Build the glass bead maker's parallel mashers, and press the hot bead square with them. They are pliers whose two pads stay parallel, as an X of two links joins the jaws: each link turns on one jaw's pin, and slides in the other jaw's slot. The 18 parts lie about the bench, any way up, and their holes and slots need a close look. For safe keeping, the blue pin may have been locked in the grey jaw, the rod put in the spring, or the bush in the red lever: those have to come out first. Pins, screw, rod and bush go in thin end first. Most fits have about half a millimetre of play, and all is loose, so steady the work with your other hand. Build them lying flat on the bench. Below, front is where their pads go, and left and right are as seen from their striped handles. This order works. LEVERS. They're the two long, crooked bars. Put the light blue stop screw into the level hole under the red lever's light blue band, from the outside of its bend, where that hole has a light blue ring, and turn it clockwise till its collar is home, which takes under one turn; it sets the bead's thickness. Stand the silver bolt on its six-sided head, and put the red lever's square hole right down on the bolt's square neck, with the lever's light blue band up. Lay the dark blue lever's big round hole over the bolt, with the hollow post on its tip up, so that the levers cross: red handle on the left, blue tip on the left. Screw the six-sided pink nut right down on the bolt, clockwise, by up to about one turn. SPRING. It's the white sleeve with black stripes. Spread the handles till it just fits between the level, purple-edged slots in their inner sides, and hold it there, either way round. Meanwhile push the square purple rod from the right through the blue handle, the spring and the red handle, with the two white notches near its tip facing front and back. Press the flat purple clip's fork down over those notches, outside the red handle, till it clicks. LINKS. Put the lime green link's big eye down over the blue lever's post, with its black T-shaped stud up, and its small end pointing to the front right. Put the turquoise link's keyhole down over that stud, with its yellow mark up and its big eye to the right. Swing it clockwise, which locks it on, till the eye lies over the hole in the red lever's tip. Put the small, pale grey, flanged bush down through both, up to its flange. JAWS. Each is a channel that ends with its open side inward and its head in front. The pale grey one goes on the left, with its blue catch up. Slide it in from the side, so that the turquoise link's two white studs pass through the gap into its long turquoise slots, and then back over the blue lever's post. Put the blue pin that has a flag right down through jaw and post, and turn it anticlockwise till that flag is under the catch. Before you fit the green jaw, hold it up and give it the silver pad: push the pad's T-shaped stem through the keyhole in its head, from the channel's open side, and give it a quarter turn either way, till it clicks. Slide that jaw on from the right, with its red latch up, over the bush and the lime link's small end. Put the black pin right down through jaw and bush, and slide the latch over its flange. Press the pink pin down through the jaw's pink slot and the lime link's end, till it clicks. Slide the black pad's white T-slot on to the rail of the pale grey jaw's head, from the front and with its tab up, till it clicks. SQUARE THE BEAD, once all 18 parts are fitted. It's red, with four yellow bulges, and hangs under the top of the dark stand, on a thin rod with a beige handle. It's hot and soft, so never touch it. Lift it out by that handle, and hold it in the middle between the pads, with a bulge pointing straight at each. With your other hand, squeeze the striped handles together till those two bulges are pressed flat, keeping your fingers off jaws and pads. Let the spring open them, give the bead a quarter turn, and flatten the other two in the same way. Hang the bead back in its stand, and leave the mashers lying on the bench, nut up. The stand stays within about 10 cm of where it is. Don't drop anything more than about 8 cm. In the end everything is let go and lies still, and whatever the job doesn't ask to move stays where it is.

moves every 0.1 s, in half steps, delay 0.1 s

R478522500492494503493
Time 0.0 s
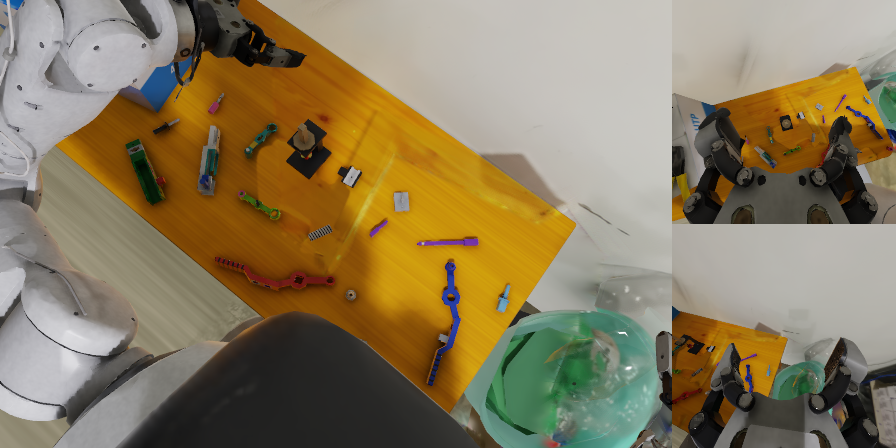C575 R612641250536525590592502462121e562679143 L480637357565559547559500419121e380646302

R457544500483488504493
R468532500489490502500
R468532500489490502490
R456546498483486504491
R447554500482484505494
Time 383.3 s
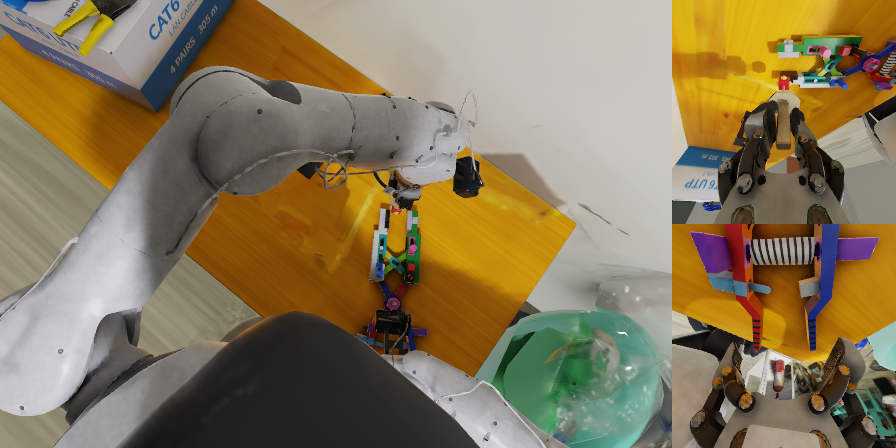C575 R527750233500600500600500491117e585653193 L531718320498600499491499400016e473606302

L508506497
L510506493500496500490
L510506493
L506504498
L503502501
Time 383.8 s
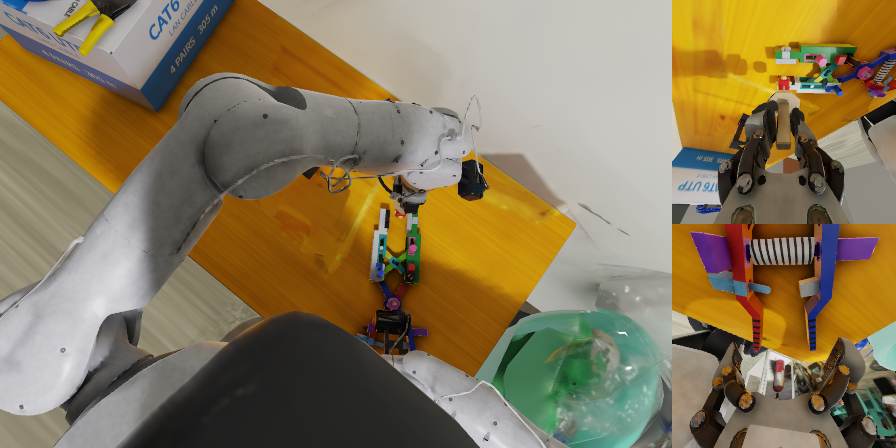C575 R527750233500600500600500491117e585653193 L533720318498600499493499400016e474608302

hold
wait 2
R500512500 L500514500
R501524502 L500526500
R502532499 L498534501
R501534497 L498534504
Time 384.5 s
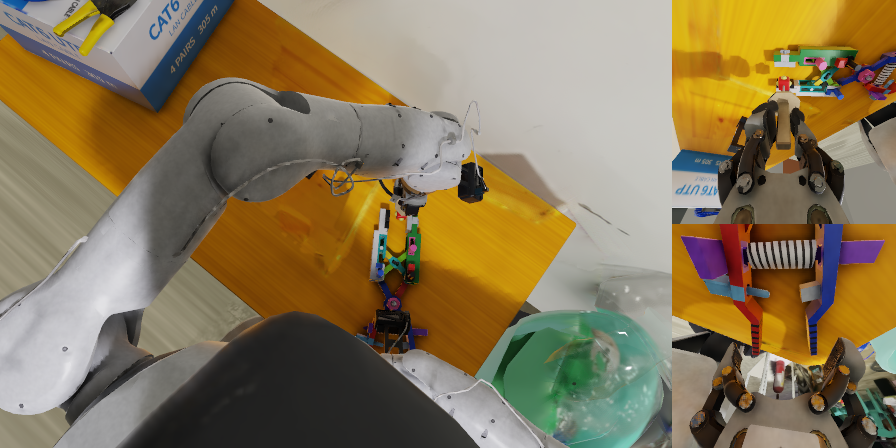C575 R527753234500600501600500490117e584655194 L534723318499600499493499400016e475610301

R499532496 L498532504
R499532496 L499530503
R501520497 L498518501
R501508497 L498518501
L498518504
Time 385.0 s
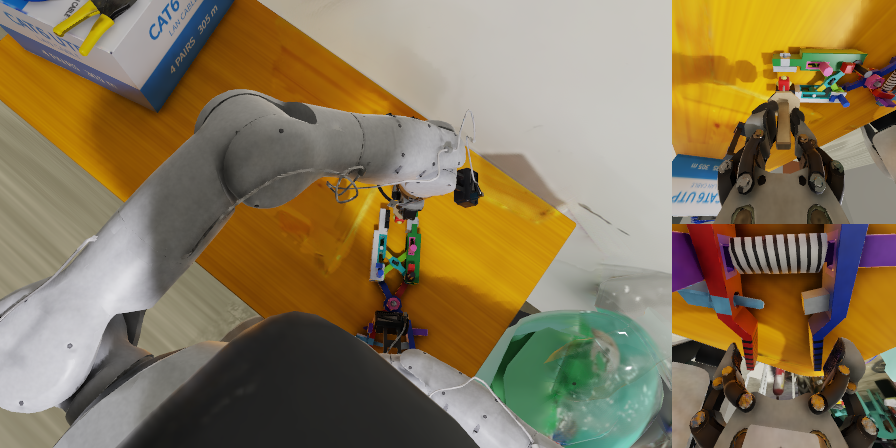C575 R527760234500600500600500490117e583658194 L534729318499600499494499400016e476615301

L497520502
L499512503
L499510503
L498510504
L498514504
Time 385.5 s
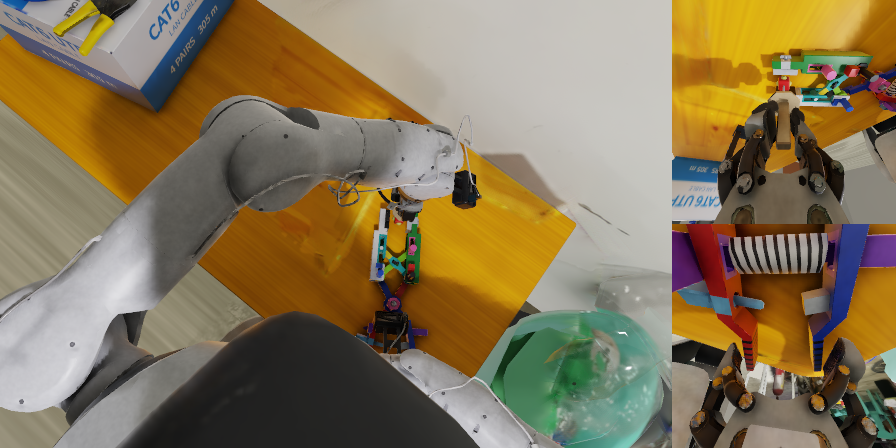C575 R527760234500600500600500491117e583658194 L534733318499600499494499400016e477618301

L499514503e496516505
L499512503e494516506
L500506500
hold
hold
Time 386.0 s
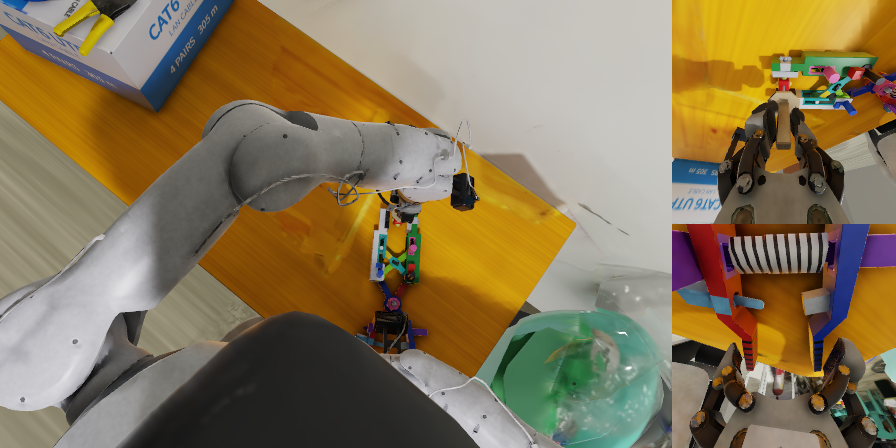C575 R527760234500600500600500491117e583658194 L534735318498600499493499400016e477621302

hold
hold
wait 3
R500500500500500500492
R500500500500500500492
R500500500500500500494
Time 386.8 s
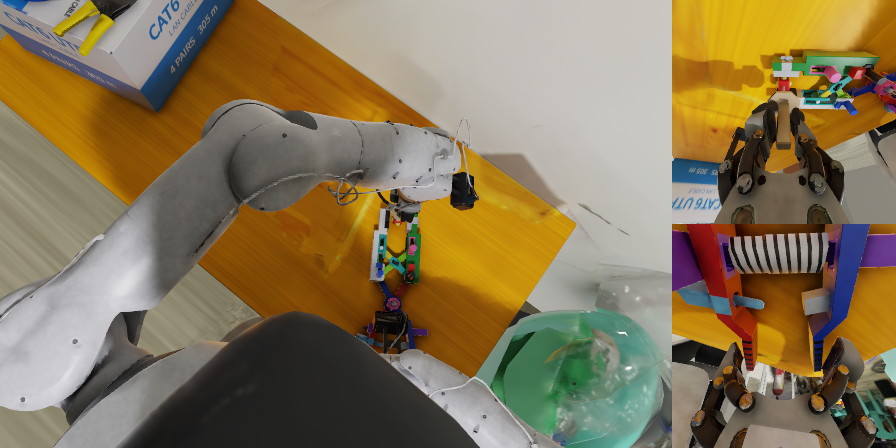C575 R527760234500600500600500491113e583658194 L534735318498600499493499400016e476621302

hold
hold
hold
R499500498500500500491
R499498498500500500491
R499498498500500500487
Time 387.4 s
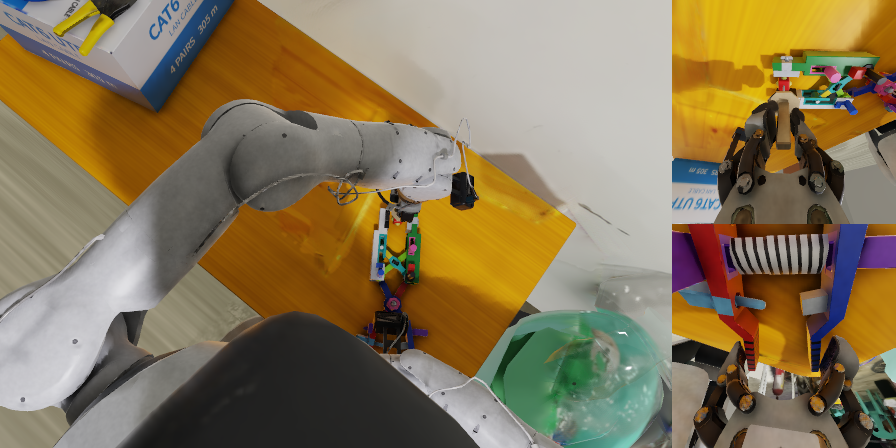C575 R527760233500600500600500491105e583658194 L534735318498600499493499400016e476621302

R499498498500500500491
R501496497500500500488
R502496499502500499492
R502496499502500499488
R501496497500500500492
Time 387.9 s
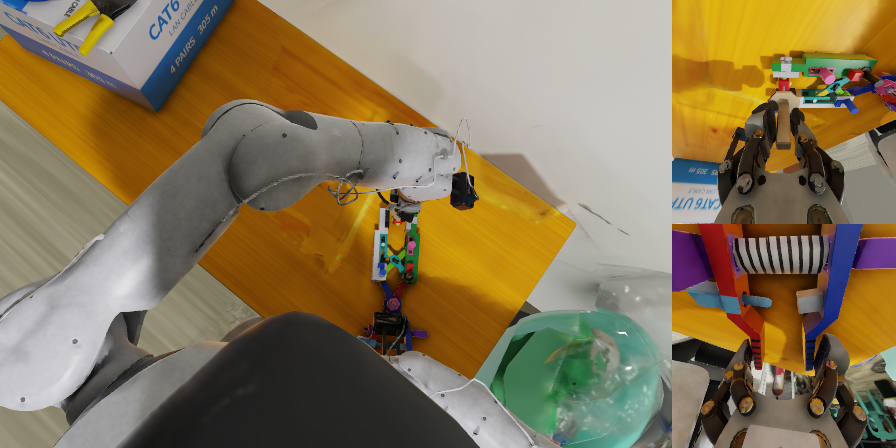C575 R527759233500600501600500491087e583658193 L534735318498600499493499400016e476621302

R501496497500500500488
R502498499500500500491
R500498500500500500487
R500498500500500500491
R502496499500500500487
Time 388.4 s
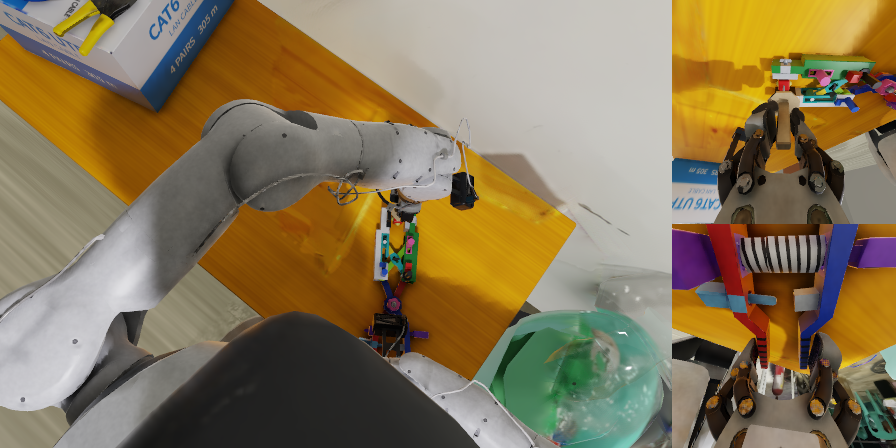C575 R527759233500600501600500491071e583658193 L534735318498600499493499400016e476621302

R502496499500500500491
R499498498500500500488
R499498498500500500491
R500498500500500500487
R500498500500502500490
